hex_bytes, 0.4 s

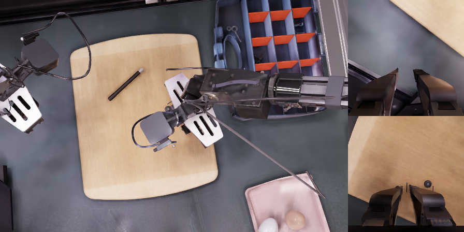R 17 844 118, -25 96 -16, -54 0 84, 11. L -290 765 142, 0 100 0, 68 0 -73, 21. Camera 888, 0 99 16, 100 0 0

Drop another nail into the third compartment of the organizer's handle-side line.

7D97FA87A800800800C6D80080080080080080097C
